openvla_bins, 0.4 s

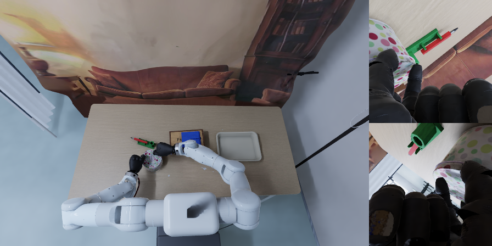R -178 197 1411, -45 52 73, 89 38 27, 33, tips 5 -128 190, 5 -168 193, -6 -135 119, 4 -134 105, 26 -135 103. L -291 248 1385, 22 10 97, 11 -99 8, 31, tips 14 132 192, 18 174 189, -2 143 106, 14 142 90, 39 133 86. Camera 1410, 0 -50 -87

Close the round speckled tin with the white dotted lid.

128 130 131 128 128 129 99 128 128 128 128 128 128 128 128 128 128 128 128 128 128 128 127 129 132 128 128 129 90 128 128 128 128 128 128 128 128 128 128 128 128 128 128 128
